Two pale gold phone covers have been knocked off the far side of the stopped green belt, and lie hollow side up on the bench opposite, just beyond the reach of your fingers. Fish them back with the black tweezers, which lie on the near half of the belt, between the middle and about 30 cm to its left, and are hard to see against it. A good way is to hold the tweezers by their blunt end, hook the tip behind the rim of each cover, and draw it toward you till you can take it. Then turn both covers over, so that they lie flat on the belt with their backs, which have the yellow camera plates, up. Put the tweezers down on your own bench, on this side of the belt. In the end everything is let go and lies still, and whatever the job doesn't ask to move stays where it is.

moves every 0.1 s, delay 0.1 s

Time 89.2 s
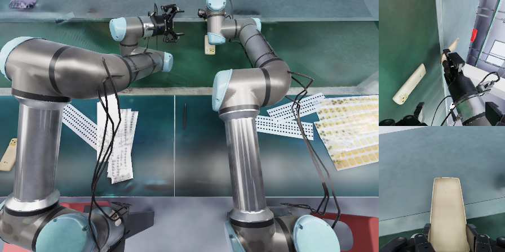C567 R529682493499575566597517481054 L497652449579533552503414550087

R473474479504512544490
R470469471503512549490
R469463462501511552490
R468458452498510554490
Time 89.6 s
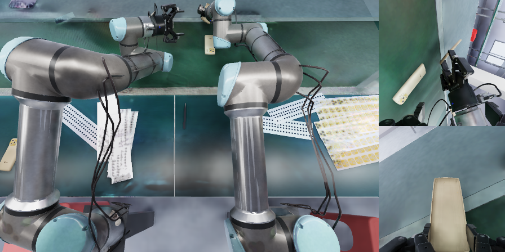C567 R522677488479569569581552473054 L497652449579533552503414550087

R468454443496509555490
R468451434493507554490
R469449427491505552490
R471449422489502549490
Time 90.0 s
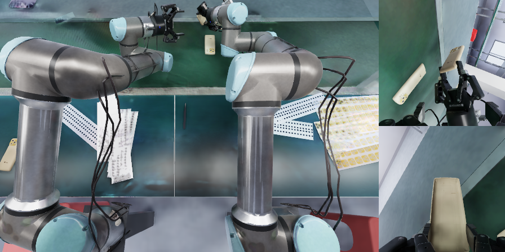C567 R514667474455556569548581466054 L497652449579533552503414550087

R474450419488500546490
R476453419488498542490
R480457423488497536490
R483462430489497530490
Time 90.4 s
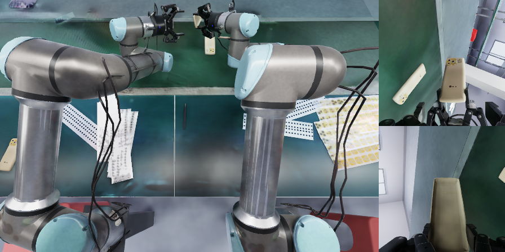C567 R508656455436542565515589457054 L497652449579533552503414550087

R487468441491497524490
R491476456493497517490
R495484472496498511490
R497489484498499506490
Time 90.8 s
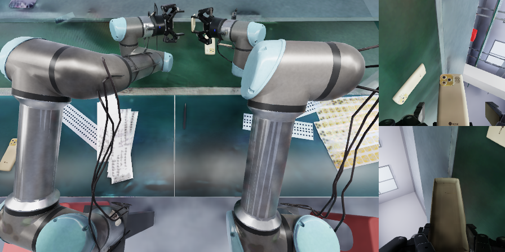C567 R505649442427534560499587451054 L497652449579533552503414550087

R499493492499499503490
R500495496
R501496498
R501497499
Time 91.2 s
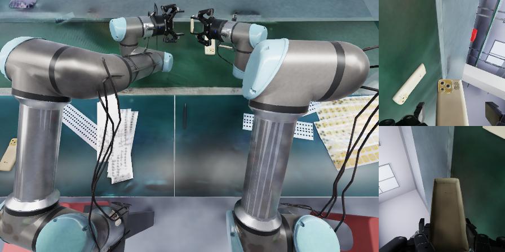C567 R504648440426532559497586450054 L497652449579533552503414550087

R501498500
hold
hold
hold
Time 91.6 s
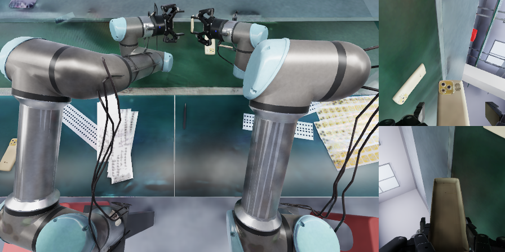C567 R505647440426532559497586450054 L497652449579533552503414550087

hold
L504501501500501500494
L507502503500501500494
L510503504500501499494
L512505505
L512505505
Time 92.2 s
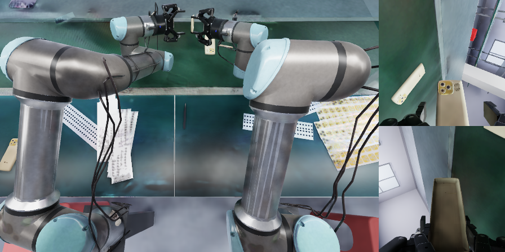C567 R505647440426532559497586450054 L498652449579532552503413550083

L512505505
L511505504
L510505504
L510504503
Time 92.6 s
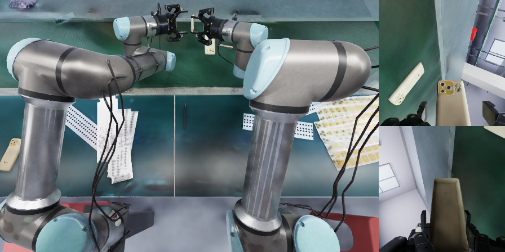C567 R505647440426532559497587450054 L501653451580532551502413550081

L509504502
L508504502
L508503502
L507503502
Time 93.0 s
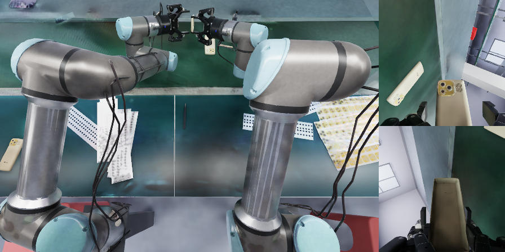C567 R505647440426532559497587450054 L503653451580532551502413550081

L506503501
L506503501
L505503500
L505503500
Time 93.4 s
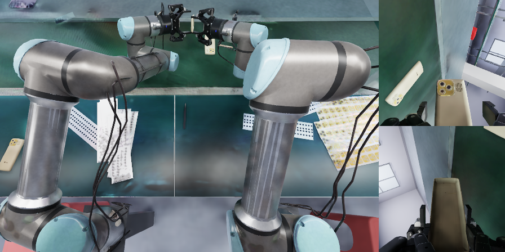C567 R505647440426532559497586450054 L504654452580532551502413550081

L505502500
L505502500
L505502500
L505502500
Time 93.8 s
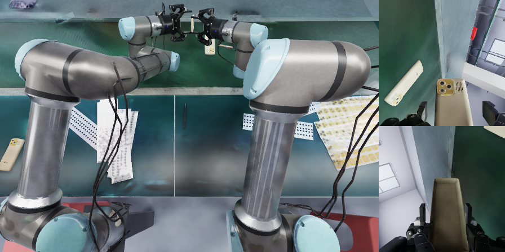C567 R505647440426532559497586450054 L505654452580532551502413550081

L505503500
L505503500
L505503500
L505502500
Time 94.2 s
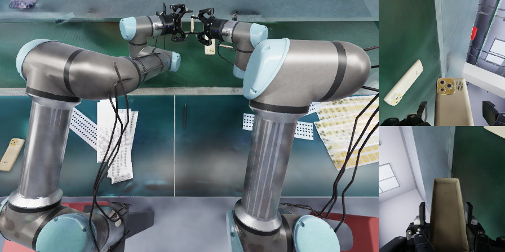C567 R505647440426532559497586450054 L506654452580532551502413550081

L504502500500501500460
L503502500500501500460
L502502500500501500460
L502502500
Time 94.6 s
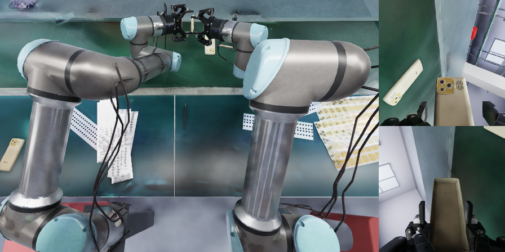C567 R505647440426532559497586450054 L507654452580532551503413550071

L501502500500500500460
L501501500500500500460
L500500500500500500460
L500500500500500500460
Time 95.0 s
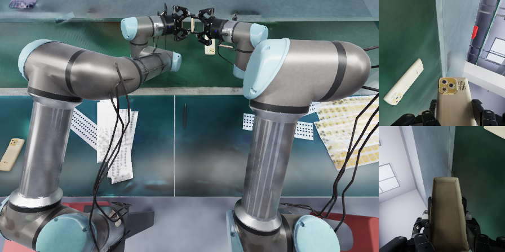C567 R505647440426532559497587450054 L507654452580532550503414550054

L500500500500500500460
hold
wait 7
R500499500500500500534
R500499500500500500534
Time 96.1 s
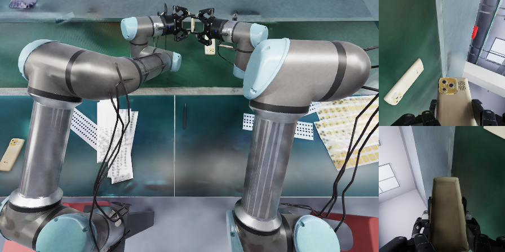C567 R505647440426532559497586450054 L507654452580532550503414550054

R500499500500500500534
R500499500500500500534
R505499500500500500527 L495500501
R510499499500500500511 L490500501
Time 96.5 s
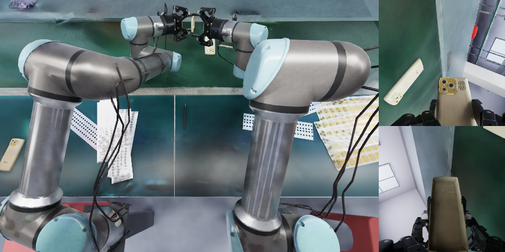C567 R505648440426532559497586450088 L507654452580532550503414550054

R515499499 L485502501
R519498499 L482504501500500501490
R521498500 L482508500502502508490
R522498500 L483512500505504516490
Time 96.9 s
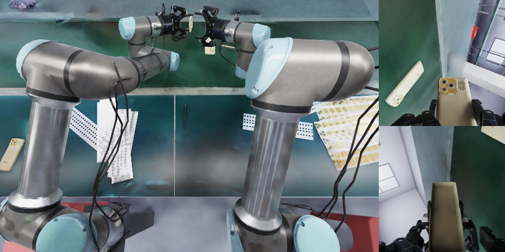C567 R508648439426532559497586449088 L504655452580532550504413550054

R522499500 L485514500507506522490
R522499499 L486515500509507525490
R522499499 L486517500509507527490
R522498499 L487518500509507527490
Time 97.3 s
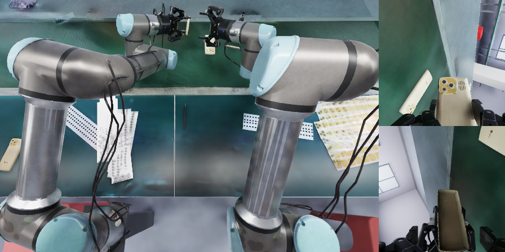C567 R513648439426532559497586449088 L500659452575543549522413544054

R522498499 L488518500509507528490
R522498500 L488518500509508528490
R517498500 L488518499509508528490
R512499500 L488518499509508528490
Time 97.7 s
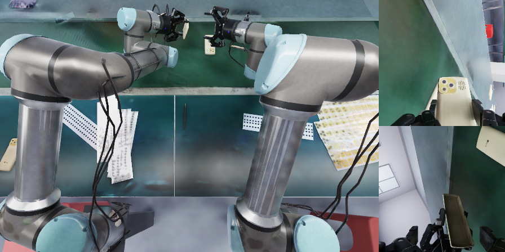C567 R518648439426532559497586449088 L497664452567556549544417535054

R507499500 L488518499509508528490
R504499500 L488519500509508528490
R502498500 L488519500509508528490
R502498500 L488518500509508528490
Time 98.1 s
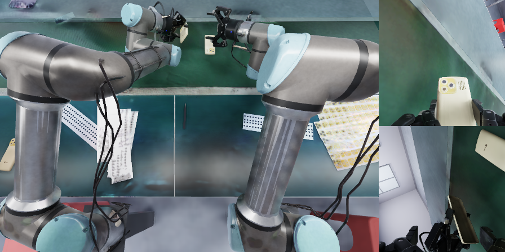C567 R519648439426532559497586449088 L495668453555567549564428526054

R501498501 L488518500509507528490
L488518500509507528490
L488518500509507528490
L488518500509508528490
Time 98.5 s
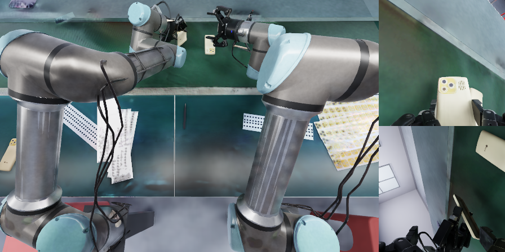C567 R519647439426532559497586449088 L492673453542574552581443516054

L488517500509508528490
L488517500509508528490
L488517500509508528490
L488517500509507528490
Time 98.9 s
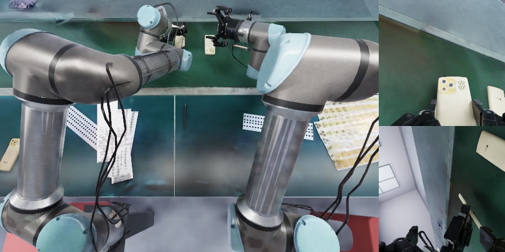C567 R519647439426532559497586450088 L489678453527578556593463507054

L488517500509507528490
L488519500509508529490
L489520500509507526490
L490520500508507524490
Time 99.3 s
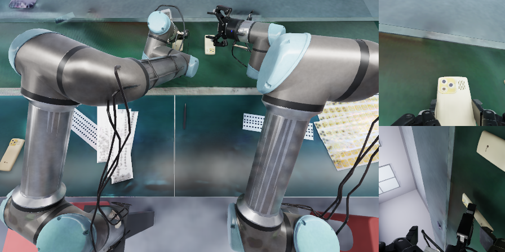C567 R519647439426532559497586450088 L486682453512578561599485499054

L492521499505505517490
L495522499503503511490
L497519499502501506490
L498516499501500503490
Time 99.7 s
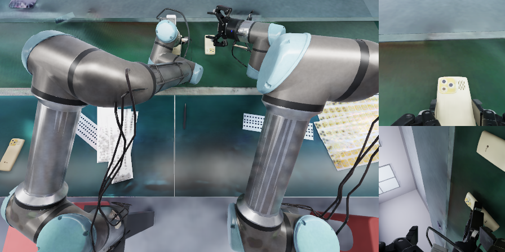C567 R519647439426532559497586450088 L485686453504577564600499495054

L499512499
L499510499
L499507499500500501534
L500505499500500500534
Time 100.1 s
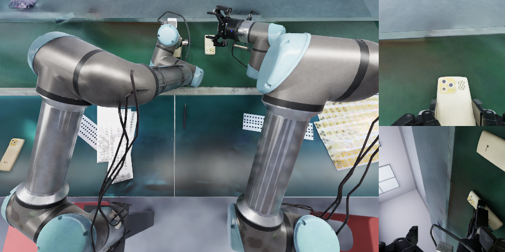C567 R519647439426532559497586450088 L484689453503576564600500495054

L500504499500500500534
L500503499500500500534
L500496499499500500532
L500491499499500500515
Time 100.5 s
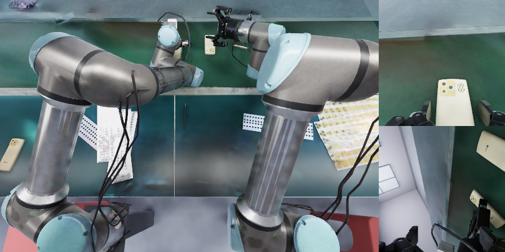C567 R519647439426532559497586450088 L484689453503576565600500495087

L500490499
L500485499
L500483499
L500484499
